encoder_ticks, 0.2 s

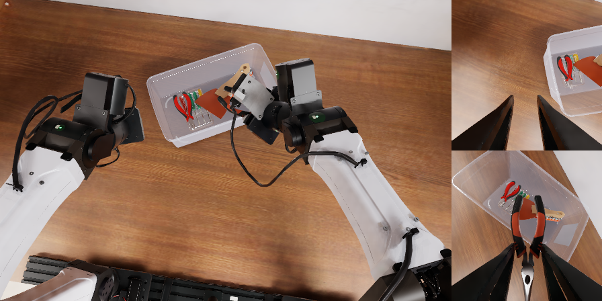R joints 23 106 80 -31 -15 -41, 417 -24 149, 38 45 -81, 89 -42 19, 42. L joints -7 82 60 -41 -13 -22, 347 252 152, 45 18 -87, 33 -95 -3, 37. Camera 148 -3 750, 27 4 -96, 15 -99 0
2314,3250,2962,1690,1875,1582,42,1974,2978,2734,1584,1895,1803,37

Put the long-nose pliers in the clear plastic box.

2357,3451,3243,1601,1756,1405,0,1981,2974,2727,1596,1913,1814,38
